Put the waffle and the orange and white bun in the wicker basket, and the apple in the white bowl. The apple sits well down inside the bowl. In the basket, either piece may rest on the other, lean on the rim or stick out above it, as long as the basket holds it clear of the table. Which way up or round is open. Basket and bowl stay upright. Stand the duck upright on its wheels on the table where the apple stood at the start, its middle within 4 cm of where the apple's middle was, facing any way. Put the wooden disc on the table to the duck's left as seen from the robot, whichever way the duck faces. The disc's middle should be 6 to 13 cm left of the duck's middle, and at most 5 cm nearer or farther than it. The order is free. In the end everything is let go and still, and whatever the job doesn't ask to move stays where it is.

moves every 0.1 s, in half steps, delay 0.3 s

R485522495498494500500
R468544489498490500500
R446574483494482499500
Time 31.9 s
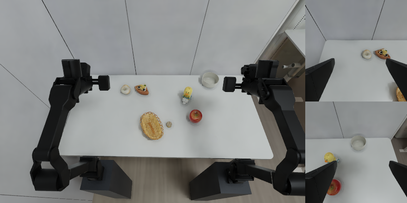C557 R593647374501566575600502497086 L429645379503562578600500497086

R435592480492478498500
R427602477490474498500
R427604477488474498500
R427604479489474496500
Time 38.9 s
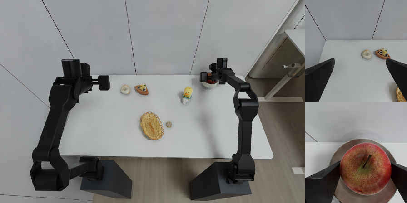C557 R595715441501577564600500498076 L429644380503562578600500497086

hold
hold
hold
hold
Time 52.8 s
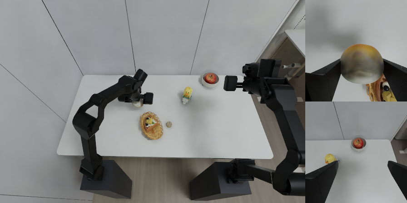C557 R594645374501565576600502498082 L476700380504597525599500487058

L569496386500514500490
L563510394498516500490
L557524403498518500490
L534538442500512500490
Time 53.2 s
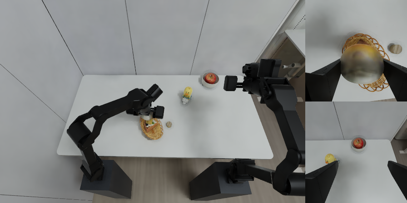C557 R594645374501565576600502498082 L489697358505597525598500481058

L518546473
L503530495
L500510498
hold
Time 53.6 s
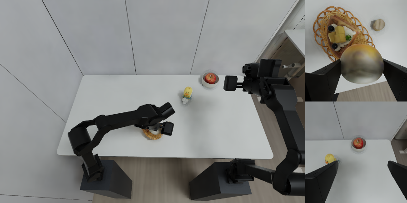C557 R594645374501565576600502498082 L499702342507597524596500472058

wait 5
L500518498
L500534500
L496542499
L498538500
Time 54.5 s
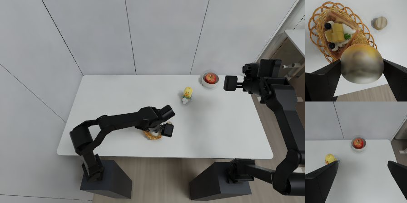C557 R594645374501565576600502498082 L499705342507597525596500472058

L498528500
L498522500
L500512500500500500514
L498506502500500500513
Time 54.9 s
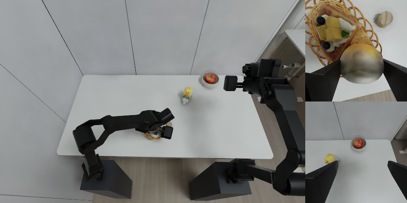C557 R594645374501565576600502498082 L499712341507597525596500472058

L498504500498500502512
hold
hold
hold
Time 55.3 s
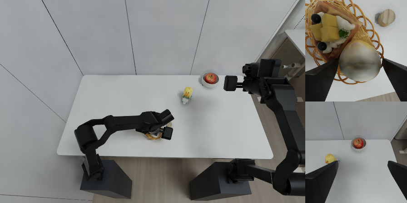C557 R594645374501565576600502498082 L499714342508597525596500472072

hold
hold
hold
hold
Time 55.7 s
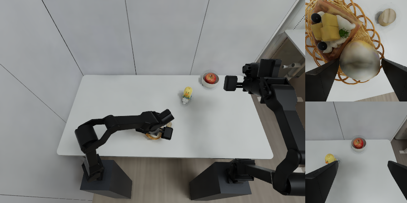C557 R594645374501565576600502498082 L498714342507597524596500472070

hold
L498474498
L499450494
L503424496500510500515
L505416497500518502515
L532438521500540502508
L550472543497554504500
L558504553497566504500
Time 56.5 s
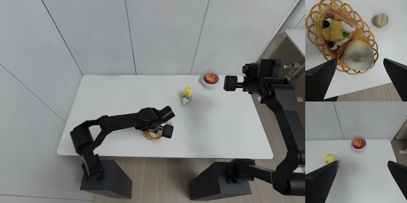C557 R594645374501565576600502498082 L499704341507597524595500469083

L559520551497570504500
L555536550497572505500
L555544550497572505500
L541550537495554505500
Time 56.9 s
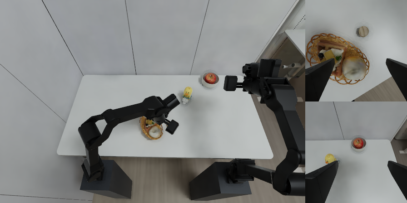C557 R594645374501565576600502498082 L508700349513598517576501436087

L531552527497540504500
L516530513500518502500
L507510506
hold
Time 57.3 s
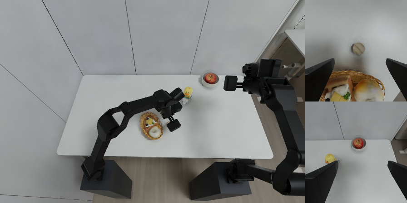C557 R594645374501565576600502498082 L517709357516598508542500409087

hold
hold
hold
L502522500500500498473
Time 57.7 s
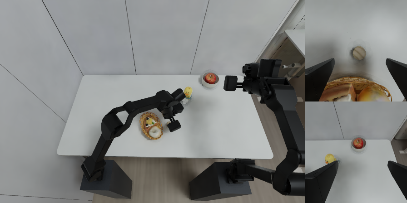C557 R594645374501565576600502498082 L519712358515599506538500407087

L504546501500500500473
L504560501500502500488
L505556503500502500509
L504546503
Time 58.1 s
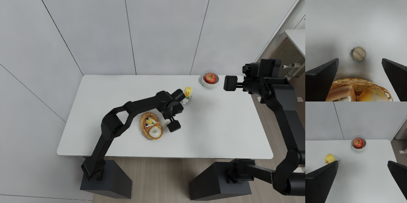C557 R594645374501565576600502498082 L519714358516598507538500407062

L502538500
L502520498500500500460
L500508500498500500460
L500500502500500500460
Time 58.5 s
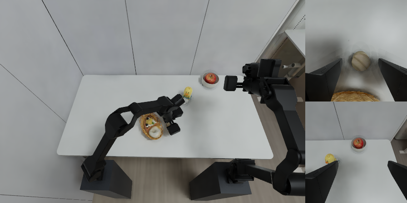C557 R594645374501565576600502498082 L520725359516598507537500407060

L500502500500500500472
L500502500500500500474
L500500498500500500474
L498502500500500502474
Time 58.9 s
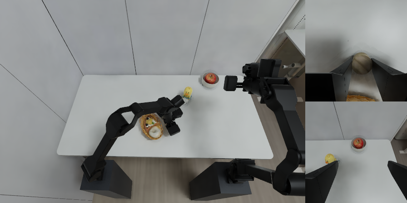C557 R594645374501565576600502498082 L520726359516598506537500407027

hold
hold
hold
hold
hold
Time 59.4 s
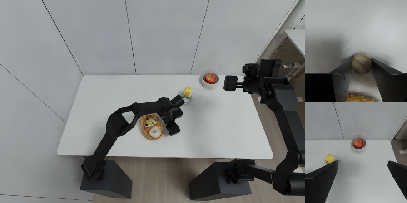C557 R594645374501565576600502498082 L520726359516599506537500407027

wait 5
L500480500
L500460500
L521442506500496498490
L541432517500492498490
L561458523500490498490
L568488526500490500490
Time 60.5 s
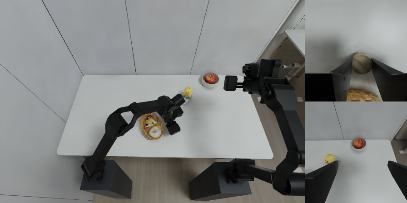C557 R594645374501564576600502498082 L520722359515599506537500407027

L549524518498492500490
L526536512
L509528504
L504506501
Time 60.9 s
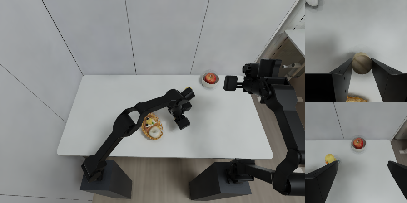C557 R594645374501565576600502498082 L532716363515599507543500410027

hold
hold
hold
hold
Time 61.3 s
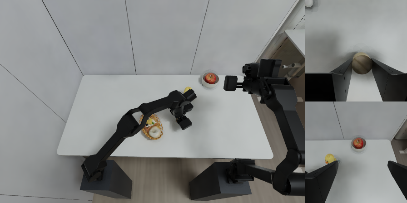C557 R594645374501565576600502498082 L534720364515599507544500410027

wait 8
L500516502
L500534502
L500536500
L500528500
L500512500502500500534
L500504500500500500534
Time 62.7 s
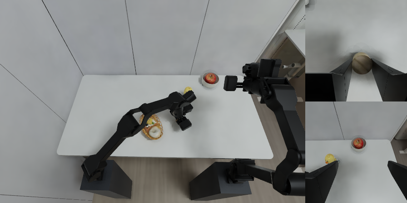C557 R594645374501564576600502498082 L534724364515599507544500410027

L500502502500498500531
L502500502500500500510
hold
hold
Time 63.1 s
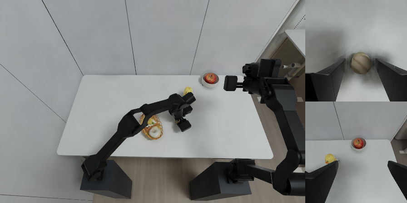C557 R594645374501565576600502498082 L534726364516599507544500410056

hold
hold
hold
L499472504503498496525
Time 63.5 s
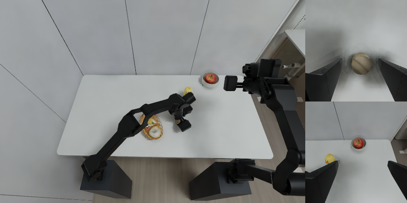C557 R594645374501565576600502498082 L534726364515599507544500410060

L496444507504496493525
L508412538513488476514
L520394570522482462500
L528390594532476452500
L530392600536474446500
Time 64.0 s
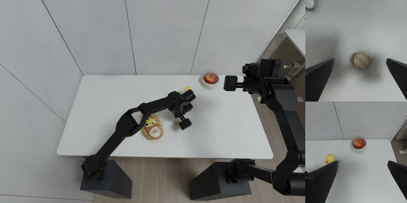C557 R594645374501565576600502498082 L534719366519598510546500411087

L533408605535474450500
L533416605534476456500
L529446588525484468500
L525478566515490479500
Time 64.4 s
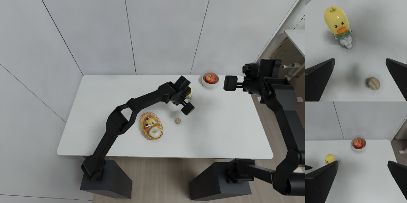C557 R594645374501565576600502498082 L540699384546582535560501420086

L513496535506494491500
L506500511
hold
hold
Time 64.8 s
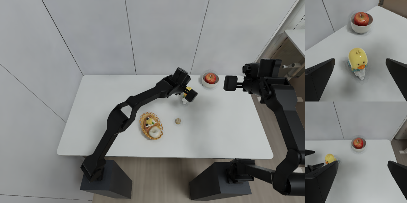C557 R594645374501565576600502498082 L546690401556565552568500427086

hold
hold
hold
hold
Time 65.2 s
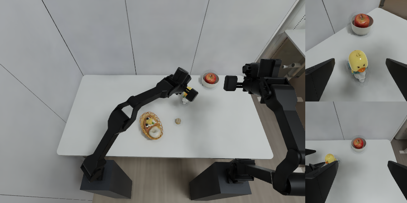C557 R594645374501565576600502498082 L546690401556564552569500427086

hold
L508526510500502500493
L516554522500500500493
L522572523
L526570522
L521556519
L517544516
L509522508500500500460
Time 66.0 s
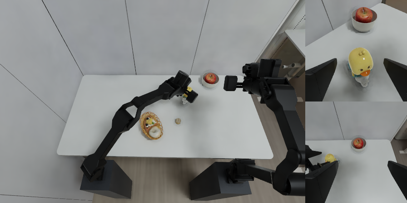C557 R594645374501565576600502498082 L549701405555565552569499428079

L504508503500500500460
L502498500500500500460
L502498498500502500470
L500500500500502500471
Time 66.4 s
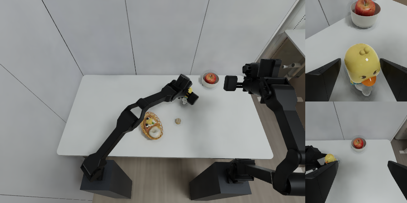C557 R594645374501565576600502498082 L552709407555565552569499428057

L502500498500502500471
hold
hold
L497476495
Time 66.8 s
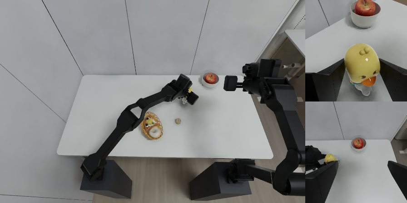C557 R594645374501565576600502498082 L552709407555565552569499428048

L493456486
L507444446500508500490
L520446412500512500490
L532468384500518500490
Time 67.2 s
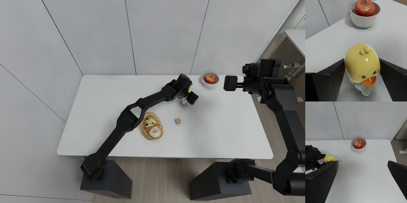C557 R594645374501565576600502498082 L551706407555565552569499427048

L537480373500522500490
L533504380500522500490
L533514390500520500490
L524528425500514500490
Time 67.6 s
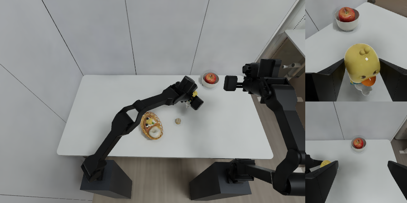C557 R594645374501565576600502498082 L556697389560565546561500421048

L514538452500508500490
L506524481
L503510495
hold
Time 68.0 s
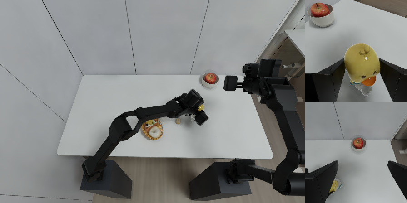C557 R594645374501565576600502498082 L561700370565565539552499414048

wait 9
L498516502
L498532500
L500536500
L500528500
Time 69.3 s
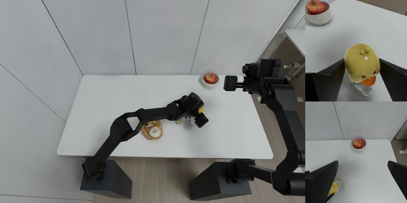C557 R594645374501565576600502498082 L562703368566565539551499414048

L500512500502500500532
L498506500500500500532
L500502498500502500529
L500500498500500500508
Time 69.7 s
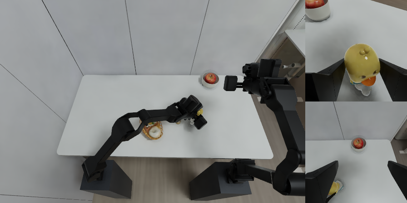C557 R594645374501565576600502498082 L561708369566565539551500414049

hold
hold
hold
hold
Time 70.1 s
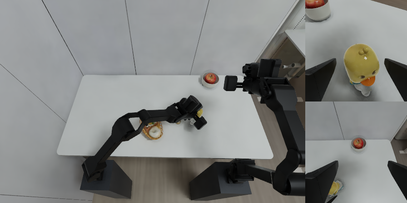C557 R594645374501565576600502498082 L561708369566564539551500414080

hold
L491482494
L482460490
L462430484500498500506
L448410483500496500506
L423410486500490500500
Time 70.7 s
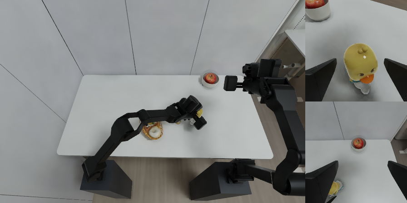C557 R594645374501565576600502498082 L560706368566564539551500414080

L404424490500486500500
L397440493500482500500
L401446496500482500500
L419458496500486500500
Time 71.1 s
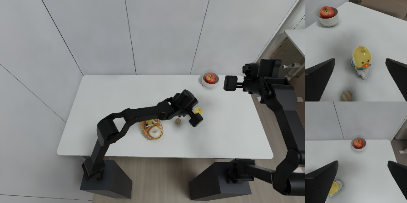C557 R594645374501565576600502498082 L549689365564564542555500416085

L436468495500490500500
L466486497500494500500
L490496500
hold
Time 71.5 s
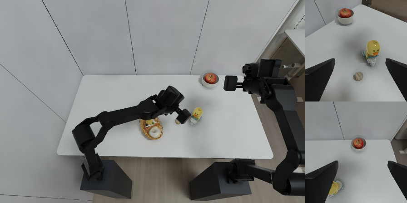C557 R594645374501565576600502498082 L531679364560564549563500422085

hold
hold
hold
hold
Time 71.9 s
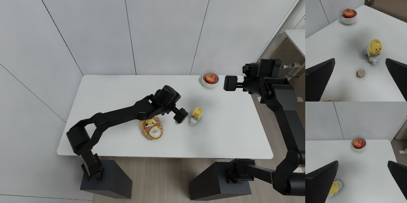C557 R594645374501565576600502498082 L528677364559564550565500424085

hold
hold
hold
hold
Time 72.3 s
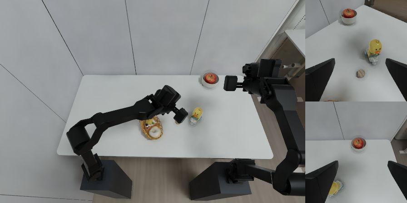C557 R594645374501565576600502498082 L528677364559564550565500424085

hold
hold
hold
hold
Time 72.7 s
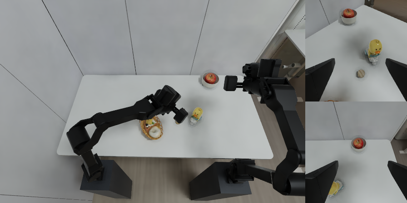C557 R594645374501565576600502498082 L528677364559564550565500424085

hold
hold
hold
hold
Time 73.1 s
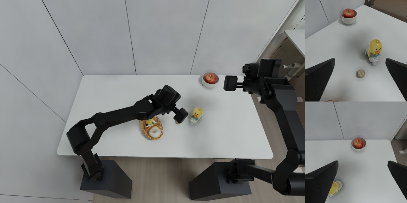C557 R594645374501565576600502498082 L528677364559564550565500424085

done
